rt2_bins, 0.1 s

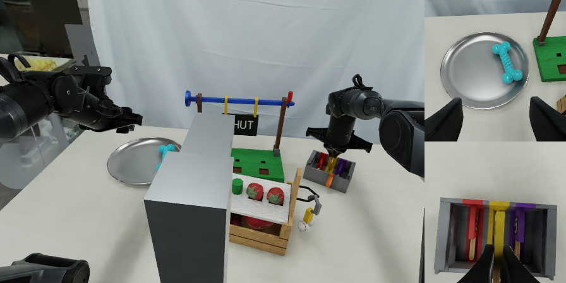R 505 -245 108, 38 -15 -91, -34 -94 1, 5. L 290 293 266, 74 4 -67, 4 -100 -2, 57. Camera -176 -22 566, 81 17 -56, 20 -98 0

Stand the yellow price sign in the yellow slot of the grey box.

0 128 128 128 128 128 128 255 128 128 128 128 128 128 108
